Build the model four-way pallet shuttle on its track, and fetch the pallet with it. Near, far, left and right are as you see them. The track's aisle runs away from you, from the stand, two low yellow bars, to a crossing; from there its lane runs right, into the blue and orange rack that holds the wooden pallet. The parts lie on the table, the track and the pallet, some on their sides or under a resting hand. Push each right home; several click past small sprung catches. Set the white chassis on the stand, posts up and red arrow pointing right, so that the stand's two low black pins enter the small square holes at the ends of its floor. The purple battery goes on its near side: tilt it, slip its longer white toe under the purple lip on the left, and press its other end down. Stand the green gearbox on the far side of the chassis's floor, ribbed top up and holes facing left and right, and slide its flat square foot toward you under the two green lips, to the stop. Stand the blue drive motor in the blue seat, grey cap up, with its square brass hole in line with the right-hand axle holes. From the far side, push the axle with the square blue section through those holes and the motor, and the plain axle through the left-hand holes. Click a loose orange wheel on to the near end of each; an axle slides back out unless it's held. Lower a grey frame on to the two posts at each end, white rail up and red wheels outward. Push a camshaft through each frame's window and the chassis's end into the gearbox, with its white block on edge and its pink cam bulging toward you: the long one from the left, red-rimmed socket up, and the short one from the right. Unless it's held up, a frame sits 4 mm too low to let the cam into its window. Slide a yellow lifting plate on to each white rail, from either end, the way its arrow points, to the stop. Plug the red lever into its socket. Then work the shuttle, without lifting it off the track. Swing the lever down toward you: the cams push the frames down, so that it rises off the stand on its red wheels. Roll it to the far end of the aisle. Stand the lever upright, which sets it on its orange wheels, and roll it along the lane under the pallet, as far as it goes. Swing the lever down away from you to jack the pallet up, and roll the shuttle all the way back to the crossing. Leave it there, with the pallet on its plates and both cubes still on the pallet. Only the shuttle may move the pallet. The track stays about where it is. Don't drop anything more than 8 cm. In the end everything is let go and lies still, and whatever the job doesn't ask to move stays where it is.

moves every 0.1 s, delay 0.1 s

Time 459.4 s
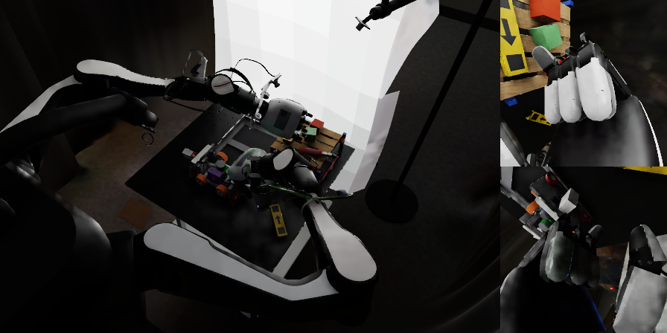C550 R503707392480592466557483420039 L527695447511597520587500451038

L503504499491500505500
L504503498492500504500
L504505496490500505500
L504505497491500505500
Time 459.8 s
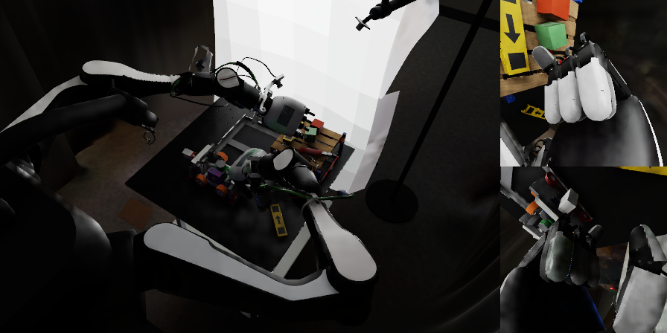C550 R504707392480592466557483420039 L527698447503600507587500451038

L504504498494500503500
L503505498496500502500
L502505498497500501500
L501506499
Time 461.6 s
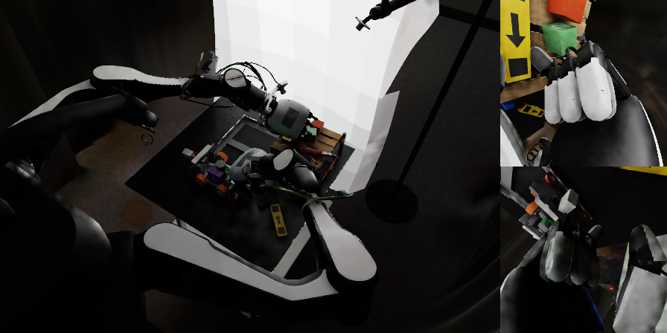C550 R504707392480592466557483420039 L529703446500600500587500452024

L500500500500500500479
L500500500500500500479
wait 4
L498489501
L496478502
L497481503
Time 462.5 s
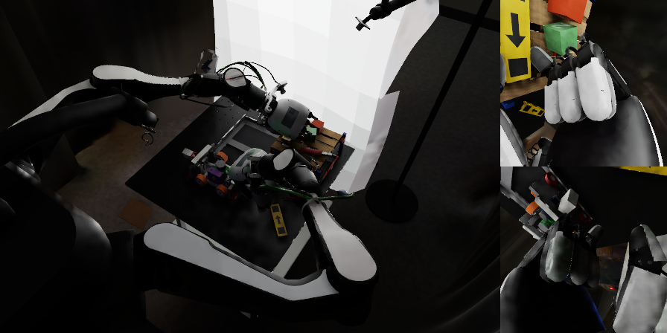C550 R504707392480592466557483420039 L527701446498600499587501452024

L500487503
L500496502
L500498501
L500498500
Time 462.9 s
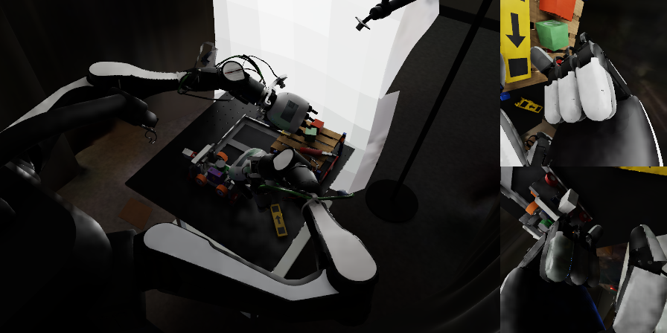C550 R504707392480592466557483420039 L528698447500600499588500452024

L500497501
L500497501
L500498501
L500498501
L500498501
L500497501
L500497501
L500497501
L500498501
L500498501
L500498501
L500497501
L500497501
L500498501
L500498501
L500497501
L500497501
L500497501
L500498501
L500498501
L485498502
L470497504
L469497506500501500490
L466500510
L463502509
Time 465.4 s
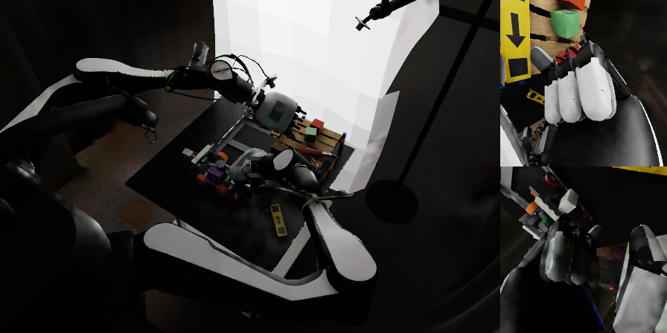C550 R504707392480592466557483420039 L518697448500600500587500450024

L464502506
L463503507
L462504507500500499490
L464505507
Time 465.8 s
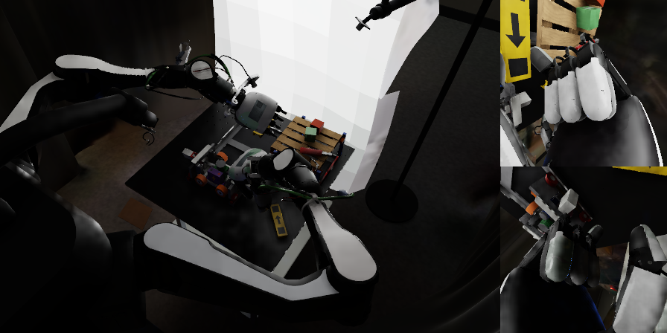C550 R504707392480592466557483420039 L505699449500600500586500449024

L462508508500500500490
L462509507
L464508505
L467508505
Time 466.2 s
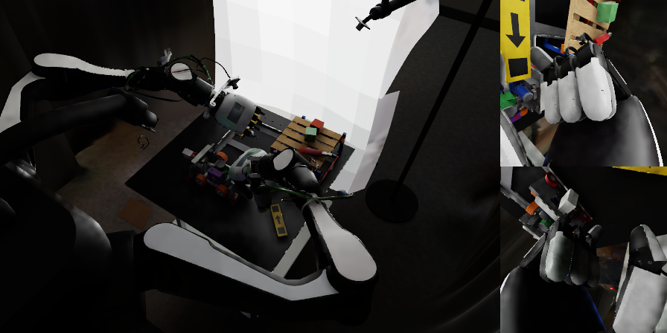C550 R504707392480592466557483420039 L492703451500600500586500449024

L471508505
L476507504
L480506502499500501490
L486504501
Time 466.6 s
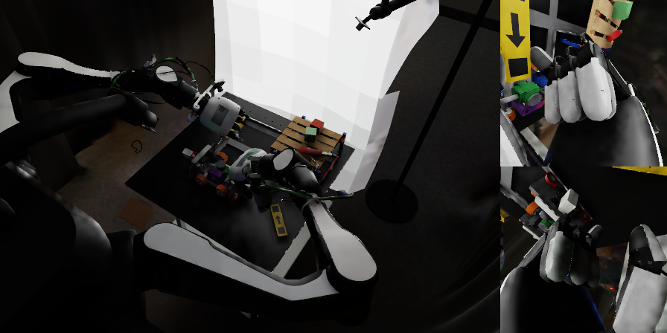C550 R504707392480592466557483420039 L483706452500600500586500449024

L489503501
L491503501
L492503501
L492503501
